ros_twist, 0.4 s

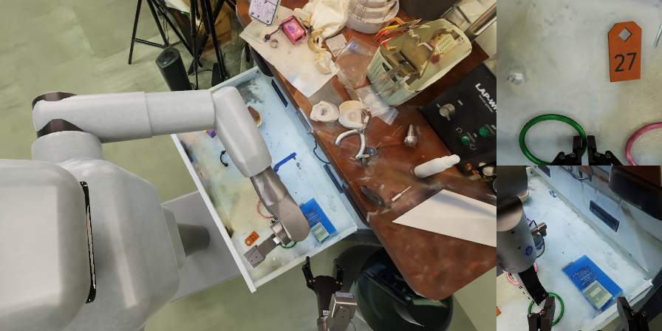R 408 -206 168, 36 79 -50, 91 -42 0, 70. L 351 -89 10, 0 0 -100, -34 94 0, 6. Camera 244 -56 924, 8 23 -97, 94 -34 0

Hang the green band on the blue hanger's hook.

right_twist: {linear: {x: 0.000, y: 0.000, z: 0.000}, angular: {x: 0.00, y: 0.00, z: 0.00}}
right_gripper: {position: 0.070}
left_twist: {linear: {x: -0.001, y: 0.001, z: 0.029}, angular: {x: 0.00, y: 0.00, z: 0.00}}
left_gripper: {position: 0.000}
